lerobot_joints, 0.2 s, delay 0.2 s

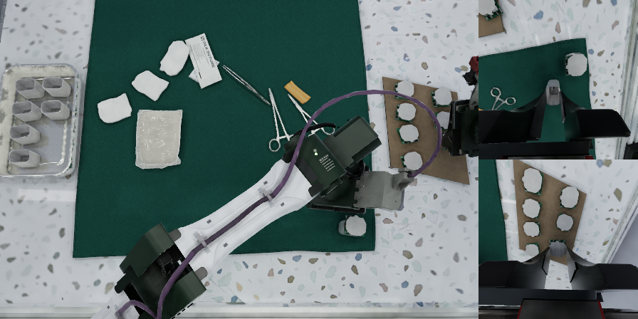R joints -17 107 71 -29 -13 -24, 395 -402 57, 48 8 -87, 15 -99 -1, 34. L joints -54 143 130 -60 22 44, 280 -149 57, -14 -46 -88, -98 20 5, 28. Camera 160 8 843, 24 2 -97, 0 -100 -2
{"right_j1.pos": -17.3, "right_j2.pos": 106.6, "right_j3.pos": 71.0, "right_j4.pos": -28.7, "right_j5.pos": -12.6, "right_j6.pos": -23.5, "right_grip.pos": 39, "left_j1.pos": -54.2, "left_j2.pos": 143.2, "left_j3.pos": 130.0, "left_j4.pos": -60.2, "left_j5.pos": 22.2, "left_j6.pos": 43.7, "left_grip.pos": 32}

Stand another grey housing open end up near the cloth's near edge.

{"right_j1.pos": -17.3, "right_j2.pos": 106.6, "right_j3.pos": 71.0, "right_j4.pos": -28.7, "right_j5.pos": -12.6, "right_j6.pos": -23.5, "right_grip.pos": 27, "left_j1.pos": -54.7, "left_j2.pos": 143.8, "left_j3.pos": 127.3, "left_j4.pos": -54.1, "left_j5.pos": 20.4, "left_j6.pos": 42.1, "left_grip.pos": 18}
